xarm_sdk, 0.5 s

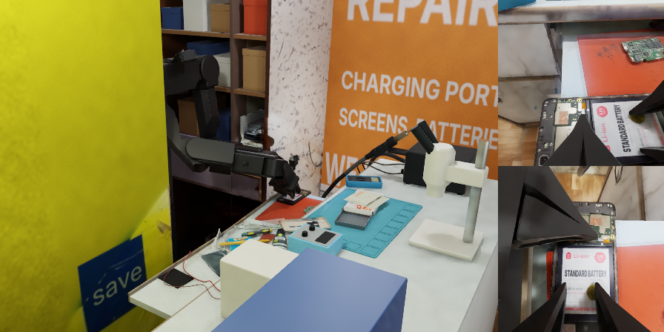R 503 106 20, -1 55 -83, 100 3 1, 29. L 506 168 17, 82 -5 -57, -6 -100 1, 0. Camera 1391 -1458 789, -53 77 -34, 82 57 0
right.set_servo_cartesian([502.9, 106.5, 19.5, 179.5, -33.6, 92.0])
right.set_gripper_position(248)
left.set_servo_cartesian([506.4, 167.6, 16.8, 179.4, -55.4, -2.6])
left.set_gripper_position(0)

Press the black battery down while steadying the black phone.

right.set_servo_cartesian([506.9, 94.9, 12.7, 179.8, -31.8, 91.1])
right.set_gripper_position(250)
left.set_servo_cartesian([500.4, 171.1, 9.0, 180.7, -54.2, -3.6])
